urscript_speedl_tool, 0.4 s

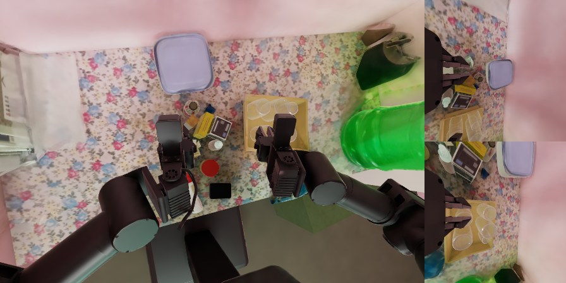R 330 650 69, 18 80 58, 98 -22 -1, 20. L 55 606 60, 10 76 64, 98 -18 6, 15. Camera 782, 24 97 5, 97 -24 0

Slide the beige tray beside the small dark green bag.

speedl(in_tool([-0.008, -0.036, -0.001, 0.00, 0.00, 0.00]), a=5) # right
rq_move(206) # right
speedl(in_tool([0.004, -0.038, -0.005, 0.00, 0.02, 0.00]), a=5) # left
rq_move(218) # left
